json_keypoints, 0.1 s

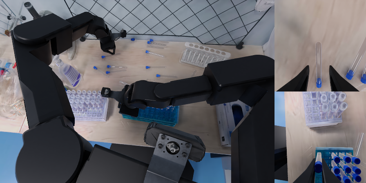R 329 176 147, -6 46 -89, 99 17 2, 11. L 638 372 47, 9 -15 -98, -86 -51 0, 34. Base. Camera 160 34 722, 39 17 -91, 33 -94 -4
{"right": {"points": [335.3, 121.1, 253.9, 313.4, 173.5, 147.0, 343.6, 178.7, 147.8]}, "left": {"points": [626.9, 390.2, 165.2, 614.4, 358.2, 47.1, 660.9, 386.1, 47.1]}, "base": [0.0, 0.0, 0.000]}

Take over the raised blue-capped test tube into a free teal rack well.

{"right": {"points": [336.1, 121.5, 245.5, 319.7, 174.8, 138.7, 339.5, 178.1, 139.2]}, "left": {"points": [627.2, 389.4, 157.7, 614.2, 357.2, 39.5, 661.7, 385.7, 39.5]}}
